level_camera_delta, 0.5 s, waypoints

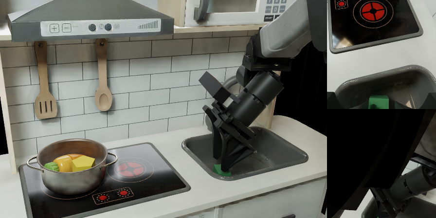R 139 388 665, -60 79 -11, -20 -2 98, 46. Camera 384, 2 38 92, 100 -4 0

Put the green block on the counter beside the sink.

R496519494495500500501
